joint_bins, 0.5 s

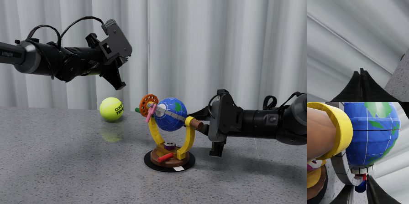R joints 8 116 -73 -75 -58 -6, 470 -67 81, 47 85 -21, 54 -9 84, 13. L joints -18 111 -88 21 -9 29, 572 111 196, 93 -33 -16, -33 -56 -76, 0. Camera -311 -83 391, 94 12 -32, 13 -99 0

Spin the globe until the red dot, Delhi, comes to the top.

128 128 128 128 128 128 23 110 120 117 96 186 94 0
